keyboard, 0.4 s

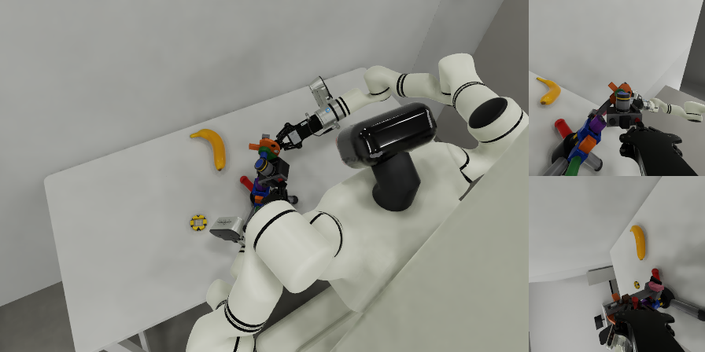R 37 840 664, -86 37 -35, 42 90 -9, 14. L 48 844 535, 39 -6 92, 64 -70 -32, 0. Camera 1035, 0 83 56, 100 0 0

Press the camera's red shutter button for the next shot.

R> d6 s5 e4 x14 L> a8 r1 s13 e1
